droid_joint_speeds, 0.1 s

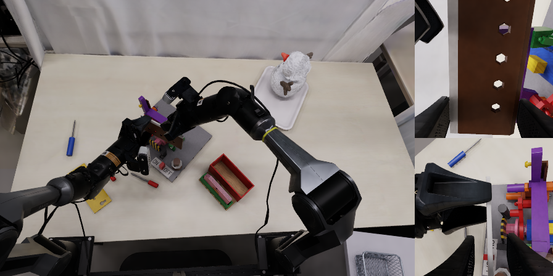R joints 33 103 -83 38 51 -38, 321 31 235, 13 64 -75, 82 -50 -28, 27. L joints -32 89 -23 5 -45 78, 330 96 181, 81 -52 -28, -30 5 -95, 57. Camera -3 0 859, 41 -11 -91, -2 -99 11

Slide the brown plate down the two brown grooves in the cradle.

[0.06, 0.08, 0.06, 0.09, -0.17, -0.05, 0.74, 0.00, 0.00, 0.00, 0.00, 0.00, 0.00, 0.84]
